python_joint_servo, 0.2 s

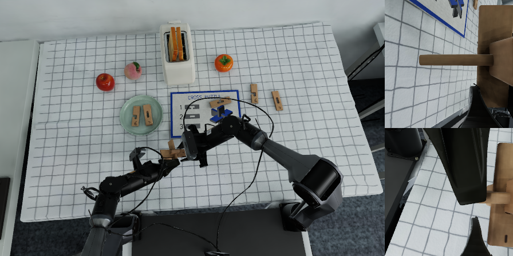R joints 41 104 -73 57 52 -92, 220 89 155, -17 72 -67, 98 22 -2, 40. L joints -2 54 -19 -75 52 24, 183 122 168, 37 -78 -51, 11 -51 86, 28. Camera 42 58 974, 31 -1 -95, -6 -100 -1
right.servo_j([0.707, 1.814, -1.277, 0.990, 0.906, -1.607])
right.gripper.move(0.040)
left.servo_j([-0.038, 0.935, -0.340, -1.305, 0.905, 0.427])
left.gripper.move(0.028)

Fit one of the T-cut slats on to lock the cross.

right.servo_j([0.596, 1.727, -1.283, 0.922, 1.030, -1.546])
right.gripper.move(0.046)
left.gripper.move(0.000)
